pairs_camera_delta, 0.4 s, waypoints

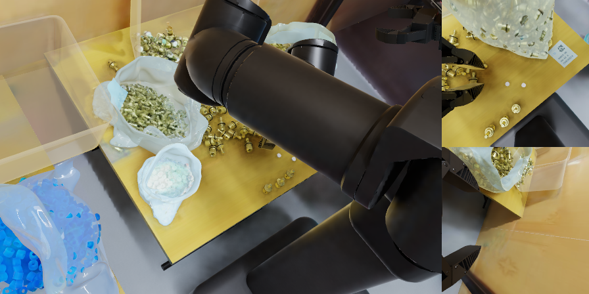R 412 -331 1119, -80 -23 55, 54 -67 51, 94. L 106 -23 1024, -17 35 92, -11 92 -37, 28. Camera 884, 25 -46 -85

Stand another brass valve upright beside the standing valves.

L: position x=-9 y=-28 z=+14 rotation rx=+0.5 ry=-2.3 rz=+21.6 grip=+1
